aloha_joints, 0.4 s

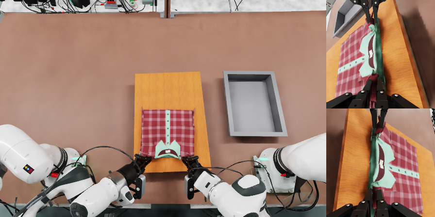R joints 24 -51 98 -161 19 170 5, -2 -70 140, 58 44 -69, 75 5 66, 11. L joints -37 -78 -108 -161 -87 154 40, 0 97 142, 51 -54 -66, -74 11 -66, 12. Camera -89 22 1038, 35 1 -94, 0 -100 -1
[-0.652, -1.357, -1.886, -2.812, -1.510, 2.694, 0.706, 0.13, 0.418, -0.882, 1.707, -2.805, 0.338, 2.971, 0.088, 0.13]

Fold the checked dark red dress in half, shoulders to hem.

[-0.655, -1.399, -1.886, -2.801, -1.464, 2.643, 0.675, 0.00, 0.389, -0.897, 1.714, -2.775, 0.325, 2.946, 0.092, 0.00]
